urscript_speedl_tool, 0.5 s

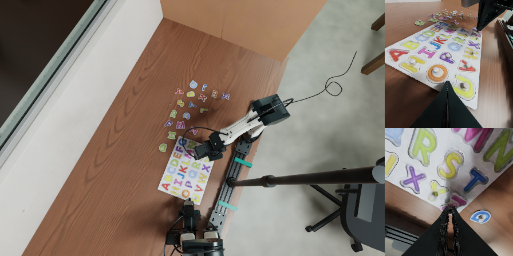R 103 1076 189, -5 100 -2, -28 1 96, 8. L -8 1097 -47, 1 47 88, 99 -13 6, 0. Camera 1115, 0 96 29, 100 0 0

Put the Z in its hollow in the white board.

speedl(in_tool([-0.007, 0.001, 0.011, -0.01, -0.06, 0.00]), a=5) # right
rq_move(255) # right
speedl(in_tool([0.000, 0.000, 0.000, 0.00, 0.00, 0.00]), a=5) # left
rq_move(255) # left
